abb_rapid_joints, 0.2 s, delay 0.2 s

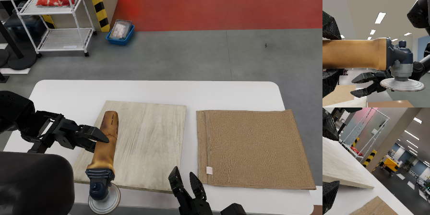R joints 52 -25 4 -125 -65 -12 13, 317 -203 147, 95 30 -12, 10 -62 -78, 75. L joints -51 48 -63 -85 -47 -70 23, 323 1 282, -23 -97 2, -5 -1 -100, 50. Camera 17 -207 886, 59 10 -80, 7 -100 -7
T_ROB_R: MoveAbsJ [51.7,-25.3,4.4,-125.2,-64.9,-12.2,13.4], vmax, fine, tool0;
T_ROB_R: g_MoveTo 74.6;
T_ROB_L: MoveAbsJ [-51.1,48.2,-63.3,-85.3,-47.1,-69.9,22.9], vmax, fine, tool0;
T_ROB_L: g_MoveTo 50.2;

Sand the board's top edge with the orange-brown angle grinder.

T_ROB_R: MoveAbsJ [51.7,-24.6,5.2,-125.9,-46.9,-17.1,9.9], vmax, fine, tool0;
T_ROB_R: g_MoveTo 84.6;
T_ROB_L: g_MoveTo 8.9;
